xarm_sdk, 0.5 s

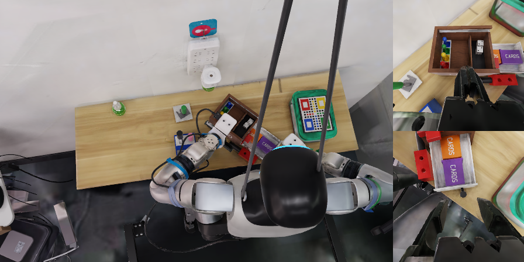R 175 -126 54, 35 37 -86, 70 -72 -2, 52. L 254 72 86, 56 -46 -69, -63 -77 0, 0. Camera -71 178 1220, 27 0 -96, 0 -100 0
right.set_servo_cartesian([174.8, -126.3, 53.8, -178.8, -30.6, 43.6])
right.set_gripper_position(551)
left.set_servo_cartesian([253.6, 72.1, 86.1, 179.6, -46.8, -39.1])
left.set_gripper_position(0)

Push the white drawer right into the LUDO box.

right.set_servo_cartesian([169.2, -137.6, 43.8, -178.7, -33.4, 42.1])
right.set_gripper_position(554)
left.set_servo_cartesian([248.6, 75.0, 80.4, 179.4, -45.1, -38.9])
